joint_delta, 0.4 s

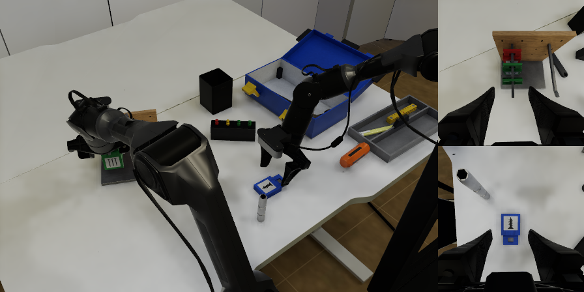R joints 40 117 -76 22 44 -64, 280 16 57, -1 33 -94, 100 2 0, 68. L joints 10 117 -93 -23 45 46, 508 340 123, 47 -20 -86, -38 -92 1, 62. Camera -230 524 803, 61 -41 -68, -56 -83 0

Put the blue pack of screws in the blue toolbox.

R513562494522444481501 L500500500500500500501
